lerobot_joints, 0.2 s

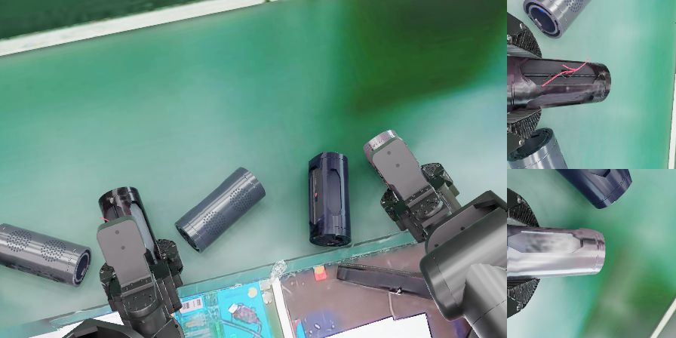R joints -3 -16 11 -87 7 50 -1, 474 -340 40, 59 -22 -78, 20 -89 40, 55. L joints -19 22 -54 -82 62 15 50, 471 103 55, 67 5 -74, 9 -100 1, 61. Camera 156 15 976, 40 -12 -91, -28 -96 0
{"right_j1.pos": -3.3, "right_j2.pos": -15.9, "right_j3.pos": 11.1, "right_j4.pos": -87.2, "right_j5.pos": 7.4, "right_j6.pos": 49.9, "right_j7.pos": -1.1, "right_grip.pos": 52, "left_j1.pos": -18.5, "left_j2.pos": 22.4, "left_j3.pos": -53.9, "left_j4.pos": -81.6, "left_j5.pos": 62.0, "left_j6.pos": 14.6, "left_j7.pos": 50.3, "left_grip.pos": 58}

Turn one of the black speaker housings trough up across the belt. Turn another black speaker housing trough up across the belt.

{"right_j1.pos": -3.8, "right_j2.pos": -19.4, "right_j3.pos": 9.4, "right_j4.pos": -89.1, "right_j5.pos": 1.6, "right_j6.pos": 51.5, "right_j7.pos": 4.4, "right_grip.pos": 40, "left_j1.pos": -21.1, "left_j2.pos": 20.5, "left_j3.pos": -56.6, "left_j4.pos": -79.6, "left_j5.pos": 59.1, "left_j6.pos": 19.0, "left_j7.pos": 55.3, "left_grip.pos": 40}
